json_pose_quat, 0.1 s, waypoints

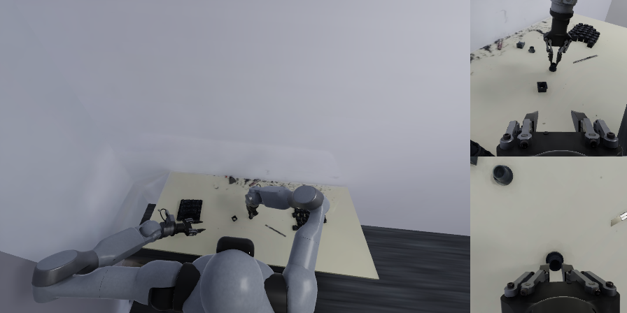R 477 -92 32, 0 0 -100, -81 -59 0, 18. L 329 194 164, 37 -74 -56, -85 -52 13, 50. Camera -71 4 1266, 65 4 -76, 9 -99 3
{"right": {"position": [0.477, -0.092, 0.032], "rotation": [0.002, 0.892, -0.453, -0.001], "gripper": 0.018}, "left": {"position": [0.329, 0.194, 0.164], "rotation": [0.276, 0.784, -0.405, 0.380], "gripper": 0.050}}

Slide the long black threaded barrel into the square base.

{"right": {"position": [0.468, -0.083, 0.079], "rotation": [-0.021, 0.873, -0.481, -0.077], "gripper": 0.011}, "left": {"position": [0.325, 0.165, 0.163], "rotation": [0.228, 0.714, -0.449, 0.486]}}
